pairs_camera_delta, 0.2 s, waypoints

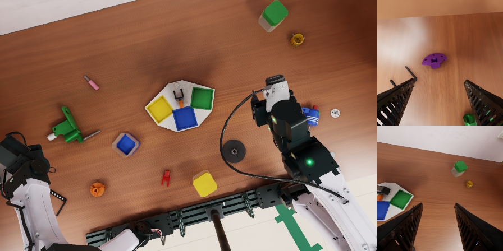R 211 -94 700, -10 -73 68, 95 -27 -14, 60. L -492 140 786, -60 18 78, -21 -97 7, 93. Camera 888, 0 -4 -100

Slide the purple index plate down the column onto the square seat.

R: position x=+0 y=+0 z=+0 rotation rx=+0.0 ry=-0.1 rz=+0.0 grip=+1 | L: position x=-31 y=+20 z=+9 rotation rx=+1.5 ry=-3.0 rz=-14.1 grip=+1
